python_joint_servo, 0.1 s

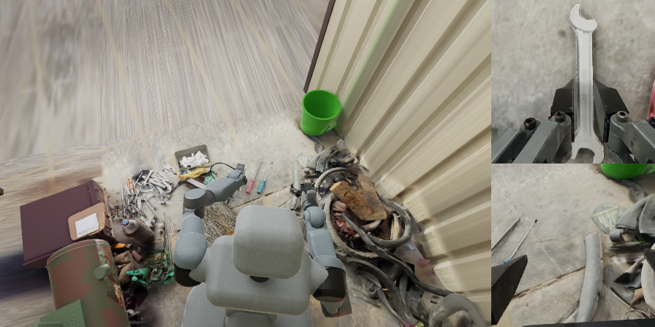R joints -70 71 22 101 19 -34 4, 546 -221 233, 82 10 -57, 14 -99 2, 101. L joints 13 -78 56 -36 -91 28 -21, 621 118 16, 39 -5 -92, -14 -99 0, 16. Camera -122 49 1625, 48 3 -88, 11 -99 2
right.servo_j([-1.222, 1.241, 0.378, 1.769, 0.326, -0.596, 0.067])
right.gripper.move(0.101)
left.servo_j([0.233, -1.358, 0.984, -0.632, -1.583, 0.493, -0.358])
left.gripper.move(0.016)

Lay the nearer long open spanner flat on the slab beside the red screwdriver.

left.servo_j([0.228, -1.361, 1.013, -0.625, -1.607, 0.483, -0.352])
left.gripper.move(0.000)
